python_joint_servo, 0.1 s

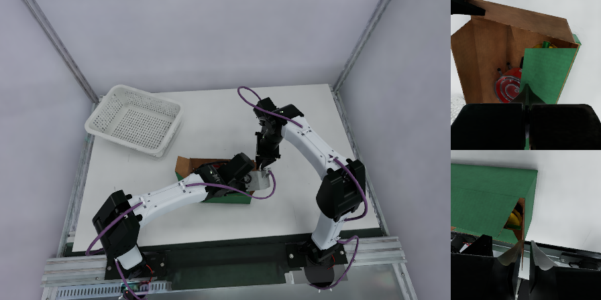R joints 23 105 95 -74 -9 32, 291 -134 143, 1 18 -98, -14 -97 -18, 15. L joints -60 100 77 -34 -6 33, 244 -38 113, 34 -42 -84, -94 -7 -35, 0. Camera -85 13 959, 48 -3 -88, -6 -100 0
right.servo_j([0.408, 1.840, 1.666, -1.300, -0.158, 0.559])
right.gripper.move(0.015)
left.servo_j([-1.044, 1.745, 1.342, -0.590, -0.099, 0.572])
left.gripper.move(0.000)

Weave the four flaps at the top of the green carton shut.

right.servo_j([0.403, 1.831, 1.666, -1.281, -0.174, 0.572])
left.servo_j([-1.046, 1.743, 1.340, -0.601, -0.099, 0.570])
